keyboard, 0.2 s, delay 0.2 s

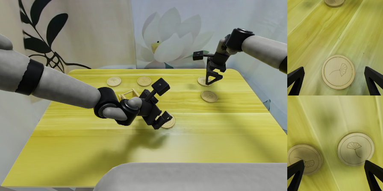R 309 430 537, -13 99 5, 32 -1 95, 89. L 68 419 330, 70 60 39, 49 0 -87, 88. Base. Camera 499, 0 72 69, 100 0 0

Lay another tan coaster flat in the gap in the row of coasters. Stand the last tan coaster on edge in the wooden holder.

R> d4 f6 s21 e3 j2 L> a3 f3 w6 i2 q1 l1
